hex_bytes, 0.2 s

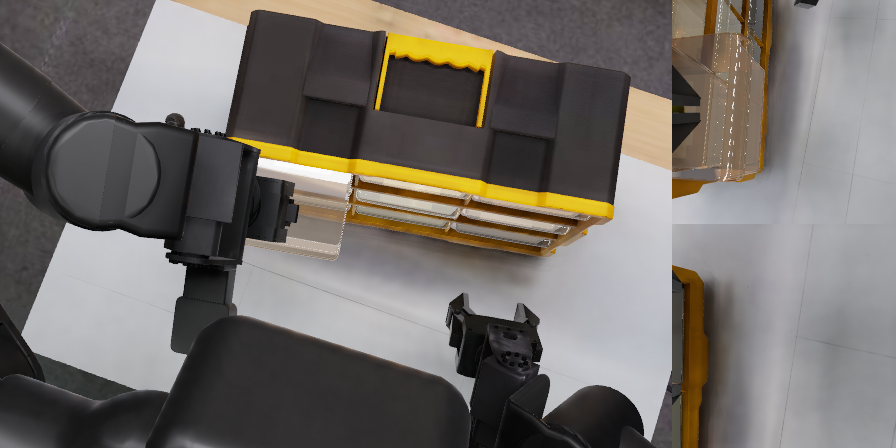R 182 1140 84, 9 86 49, -98 0 18, 59. L -61 918 165, 20 97 13, -97 18 19, 5. Camera 1248, 0 99 16, 100 0 0

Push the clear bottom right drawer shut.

80080080080080080070D7E77CD8097FF7F7833F76
